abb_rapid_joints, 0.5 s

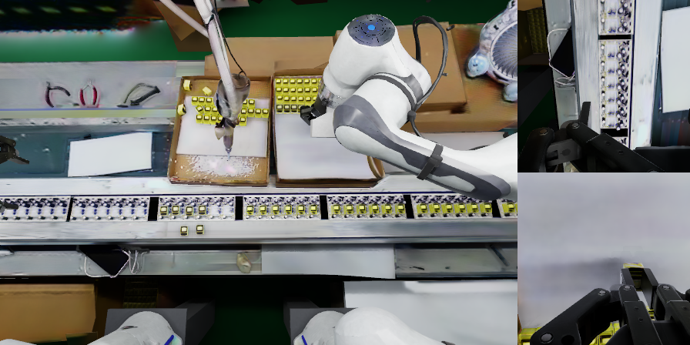R joints -77 69 86 -125 -74 107 45, 533 -212 65, 1 2 -100, 1 100 2, 15. L joints -23 -39 51 -148 33 118 94, 338 433 201, 0 0 -100, 100 0 0, 88. Camera 191 -54 762, 29 1 -96, 0 -100 -1
T_ROB_R: MoveAbsJ [-76.8,69.1,85.6,-125.3,-74.5,107.0,45.3], vmax, fine, tool0;
T_ROB_R: g_MoveTo 15.2;
T_ROB_L: MoveAbsJ [-23.0,-38.6,51.0,-148.2,32.7,117.7,93.8], vmax, fine, tool0;
T_ROB_L: g_MoveTo 88.2;

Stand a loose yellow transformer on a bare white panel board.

T_ROB_R: MoveAbsJ [-78.4,67.5,89.5,-135.8,-73.8,106.7,54.8], vmax, fine, tool0;
T_ROB_R: g_MoveTo 0.2;
T_ROB_L: g_MoveTo 88.4;
